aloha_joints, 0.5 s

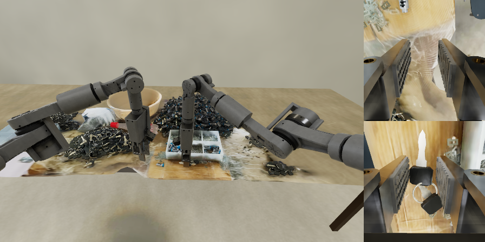R joints -17 100 73 -46 31 105 -42, 556 -20 45, 1 0 -100, 99 -11 1, 25. L joints 5 83 -38 -67 -76 104 36, 553 149 81, 1 0 -100, -96 28 -1, 26. Torso joints 51. Base. Camera 55 -1 574, 83 0 -55, 1 -100 0
[0.080, 1.453, -0.656, -1.175, -1.331, 1.811, 0.637, 0.33, -0.301, 1.753, 1.271, -0.805, 0.537, 1.841, -0.733, 0.31, 0.051, 0.000, 0.000, 0.000]

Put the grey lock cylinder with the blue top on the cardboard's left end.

[0.126, 1.370, -0.719, -1.297, -1.329, 1.876, 0.615, 0.35, -0.256, 1.825, 1.294, -0.620, 0.484, 1.720, -0.729, 0.00, 0.051, 0.000, 0.000, 0.004]
